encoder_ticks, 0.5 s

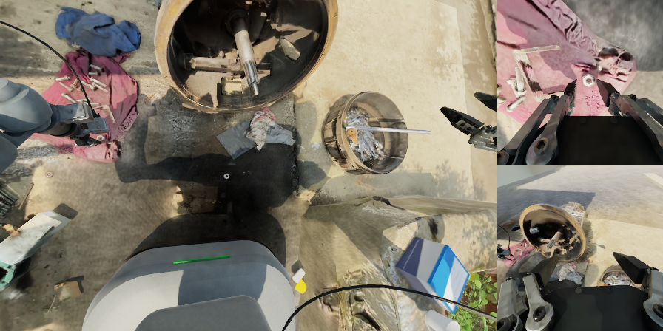R joints -132 29 104 113 64 -35 -33, 421 -460 537, 77 30 -57, 36 -93 0, 101. L joints 36 -49 22 -61 19 26 57, 418 363 15, 0 0 -100, -96 -28 0, 37. Camera 284 1 759, 5 -24 -97, 0 -97 24
547,2380,3226,3331,2780,1653,1668,101,2454,1495,2304,1351,2269,2344,2693,37

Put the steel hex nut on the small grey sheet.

547,2380,3226,3331,2780,1653,1668,101,2458,1497,2303,1343,2268,2347,2693,16
